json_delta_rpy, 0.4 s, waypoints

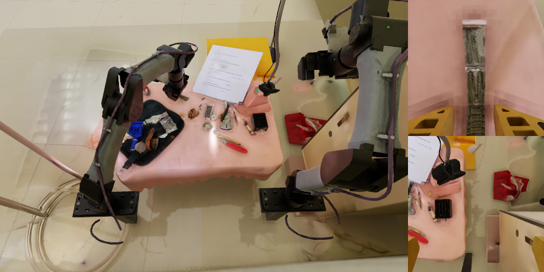R 276 -354 319, 46 0 -89, 1 -100 1, 93. L 454 90 15, 15 9 -98, 88 -47 9, 28. Camera -187 -27 835, 47 1 -88, -2 -100 -2

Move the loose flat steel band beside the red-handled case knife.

{"left": {"position": {"x": 0.9, "y": -0.2, "z": -2.2}, "rotation": {"roll": 0.0, "pitch": 0.0, "yaw": -0.5}, "grip": 0.15}}
